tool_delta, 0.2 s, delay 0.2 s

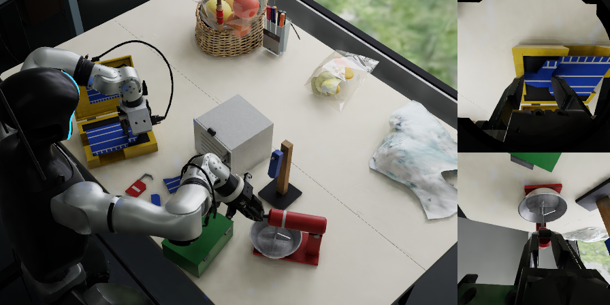R 70 1092 749, 64 76 -13, 19 0 98, 18. L -228 1146 1044, 0 100 0, -94 0 -34, 44. Camera 1200, 0 76 65, 100 0 0

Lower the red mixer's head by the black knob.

R503502498499501499518 L501501503500500499488
